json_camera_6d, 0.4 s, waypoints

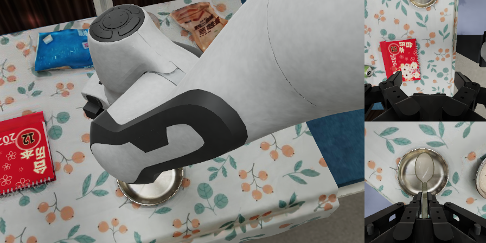R -54 54 762, 7 52 85, 46 -77 44, 8. L -299 24 562, -3 50 87, 23 85 -48, 85. Camera 814, 1 -49 -87
{"right": {"position": [-0.054, 0.054, 0.762], "rotation": [-0.885, -0.358, 0.298, 0.459, -0.774, 0.437], "gripper": 0.008}, "left": {"position": [-0.299, 0.024, 0.562], "rotation": [0.974, -0.182, 0.137, 0.226, 0.846, -0.483], "gripper": 0.085}}

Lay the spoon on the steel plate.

{"right": {"position": [-0.055, 0.096, 0.824], "rotation": [-0.871, -0.373, 0.320, 0.485, -0.757, 0.437], "gripper": 0.000}, "left": {"position": [-0.299, 0.024, 0.562], "rotation": [0.974, -0.182, 0.137, 0.226, 0.846, -0.483], "gripper": 0.085}}
